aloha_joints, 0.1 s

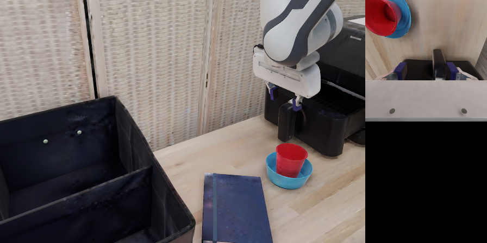R joints 13 1 -30 -146 -25 145 141, 427 -154 170, -6 -25 -97, 100 -4 -5, 69. Camera -88 508 551, 73 -47 -50, -54 -84 2
[0.234, 0.018, -0.523, -2.541, -0.432, 2.523, 2.465, 0.86]

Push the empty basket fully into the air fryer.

[0.231, 0.131, -0.549, -2.463, -0.592, 2.585, 2.598, 0.87]
